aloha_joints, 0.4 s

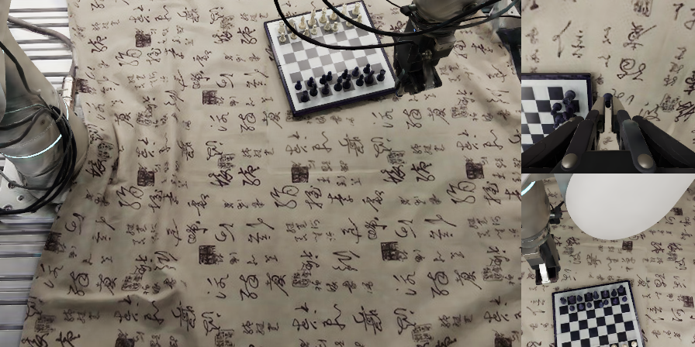R joints 13 -33 8 107 -7 49 10, 605 108 70, 1 0 -100, 24 -97 0, 6. Camera 357 -353 836, -1 37 -93, 100 -1 -1
[0.222, -0.570, 0.142, 1.867, -0.119, 0.853, 0.177, 0.06]

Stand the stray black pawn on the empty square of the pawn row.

[0.363, -0.548, 0.137, 1.881, -0.106, 0.842, 0.301, 0.00]
